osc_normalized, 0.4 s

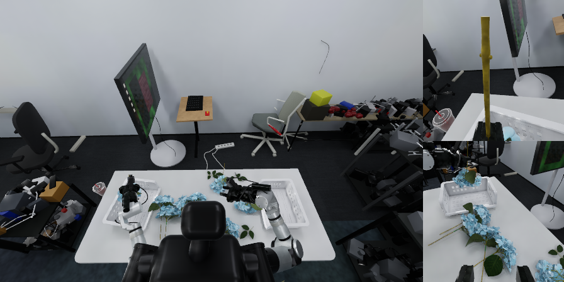R 380 -121 428, 37 85 -38, 92 -40 0, 39. L 497 525 331, 89 41 -22, 34 -89 -30, 1. Camera -121 -58 1366, 70 1 -71, 0 -100 -1

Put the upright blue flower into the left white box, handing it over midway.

[0.000, 0.000, 0.000, 0.000, 0.000, 0.000, 0.09, 0.001, 0.019, -0.009, 0.008, -0.004, 0.018, 1.00]
